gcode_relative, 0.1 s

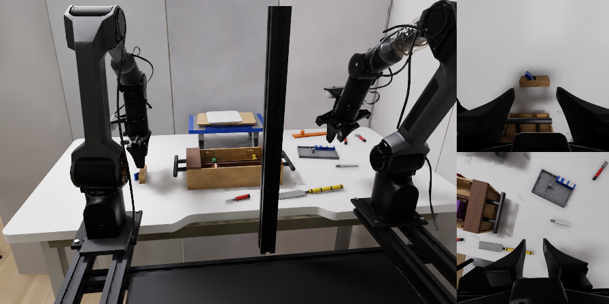R 231 -270 130, 32 9 -94, 27 -96 0, 31. L 294 276 66, 0 0 -100, 100 0 0, 78. Camera -617 126 475, 91 -10 -40, -11 -99 0

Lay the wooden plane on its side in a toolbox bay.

T1 G91 G1 X0.0 Y0.0 Z0.0 A0.0 B0.0 C0.0 S31.7
T2 G91 G1 X0.3 Y-0.2 Z0.4 A0.0 B0.0 C0.0 S77.7
